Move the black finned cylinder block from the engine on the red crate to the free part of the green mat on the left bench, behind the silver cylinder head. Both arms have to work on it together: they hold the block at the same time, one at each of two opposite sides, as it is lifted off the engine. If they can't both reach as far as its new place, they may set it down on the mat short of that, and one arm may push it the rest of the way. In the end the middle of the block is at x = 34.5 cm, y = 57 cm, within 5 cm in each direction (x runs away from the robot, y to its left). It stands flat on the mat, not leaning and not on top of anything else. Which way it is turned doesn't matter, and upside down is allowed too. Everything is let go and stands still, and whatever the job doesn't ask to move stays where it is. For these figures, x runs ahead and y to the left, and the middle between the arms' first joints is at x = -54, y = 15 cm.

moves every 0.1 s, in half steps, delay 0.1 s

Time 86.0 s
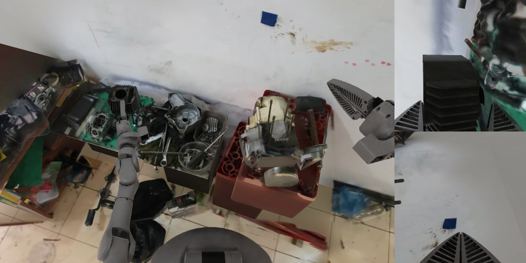C562 R584657372443506582501400507000e641719247 L414808445479528594504596472087e425756284

L500506498
L500506498
L501502490
L502498482
L502494476
L499488474
L498484478
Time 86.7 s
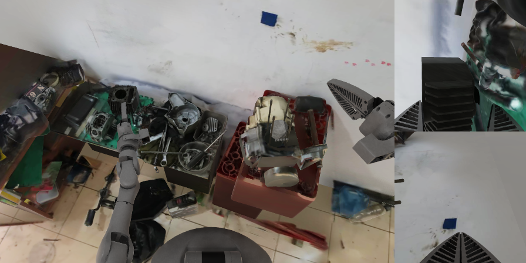C562 R584657372443506582501400507000e641719247 L416807441480530593505596471088e423758279

L499470470
L502454462
L503438453
L503428451
L504430457
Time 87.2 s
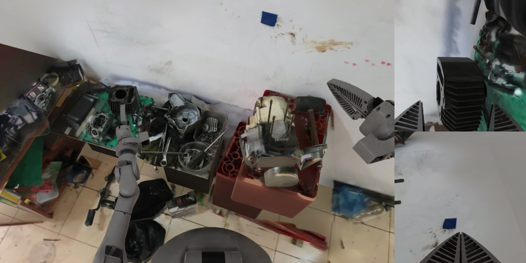C562 R584657372443506582501400507000e641719247 L418796432480530593506595471088e419761270

L502434464
L498460478
L495482492
L494494499
L494492501
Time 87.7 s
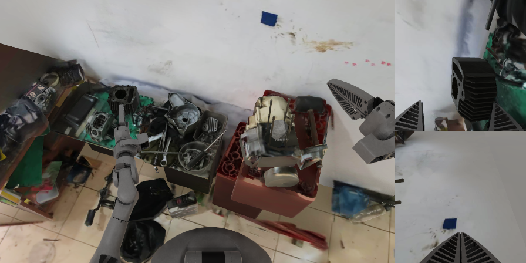C562 R584657372443506582501400507000e641719247 L419788427480530593505595471088e415761264

L494492501
L494492501
L496494500
L496496500
hold
hold
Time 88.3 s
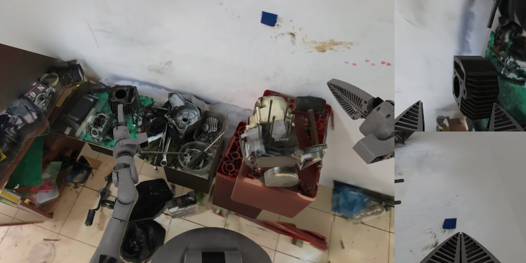C562 R584657372443506582501400507000e641719247 L419788427479529593505596471088e415761264

hold
hold
hold
hold
hold
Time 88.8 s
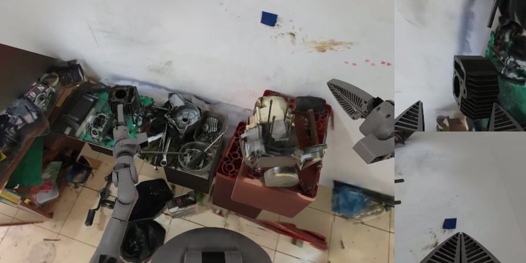C562 R584657372443506582501400507000e641719247 L418788427479529593505596471088e415761264

hold
hold
hold
hold
hold
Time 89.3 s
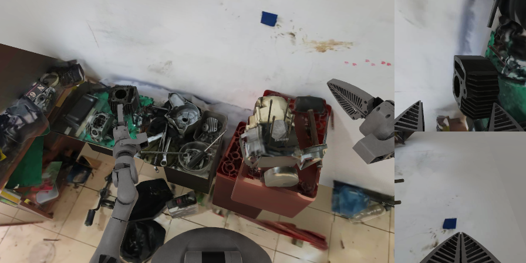C562 R584657372443506582501400507000e641719247 L418787427479529593505596471088e415761264

hold
hold
hold
hold
hold
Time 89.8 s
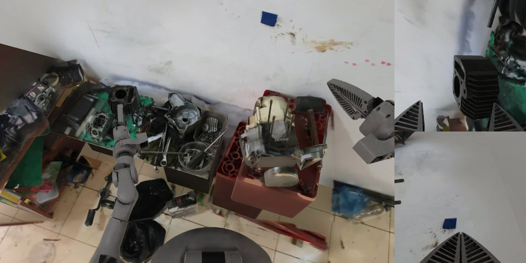C562 R584657372443506582501400507000e641719247 L418787427479529593505596471088e415761264

done
